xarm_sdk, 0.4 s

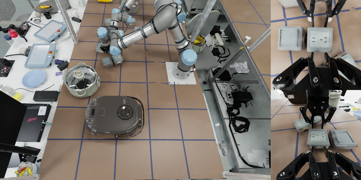R 646 61 29, 13 69 -71, 98 -19 0, 43. L 665 172 36, -5 -26 -97, -98 18 0, 44. Camera 469 1124 1033, -4 -48 -87, -100 0 5
right.set_servo_cartesian([646.3, 61.2, 29.2, -179.8, -44.6, 79.2])
right.set_gripper_position(419)
left.set_servo_cartesian([664.9, 171.7, 36.4, 179.9, -15.1, -100.1])
left.set_gripper_position(426)

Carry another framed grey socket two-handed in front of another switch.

right.set_servo_cartesian([648.9, 62.4, 24.1, -180.0, -44.8, 79.5])
right.set_gripper_position(423)
left.set_servo_cartesian([667.3, 169.9, 31.8, 180.0, -15.2, -100.2])
left.set_gripper_position(422)
